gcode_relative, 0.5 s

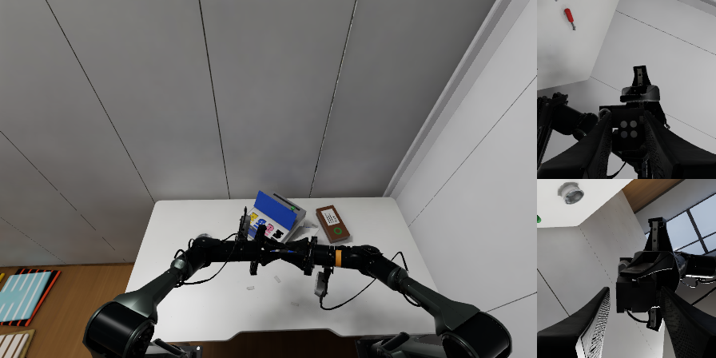R 236 -17 311, 24 95 -21, -82 31 48, 48. L 243 2 306, 12 -96 -26, 44 -18 88, 28. Camera -84 59 985, 67 -3 -74, -3 -100 2

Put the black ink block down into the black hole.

T1 G91 G1 X2.2 Y-47.2 Z-17.0 A1.7 B7.4 C-7.8 S29.8
T2 G91 G1 X13.1 Y-5.9 Z-29.4 A10.7 B-7.8 C-6.5 S17.2
